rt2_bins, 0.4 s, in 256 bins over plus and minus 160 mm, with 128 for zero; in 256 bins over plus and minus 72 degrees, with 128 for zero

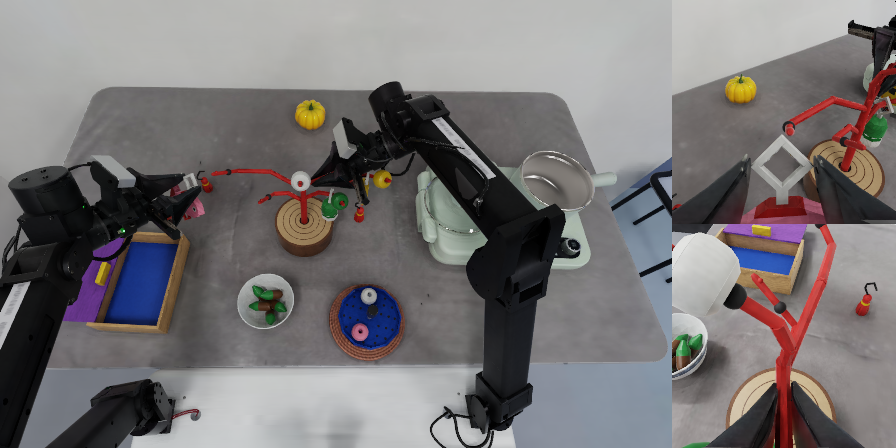R 390 12 203, -16 82 -55, 98 19 0, 8. L 339 232 257, 71 -62 -33, -64 -77 5, 35. Camera 0 6 770, 46 -4 -89, -1 -100 4

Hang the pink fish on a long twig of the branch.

0 128 128 128 128 128 128 255 134 121 126 128 128 129 189
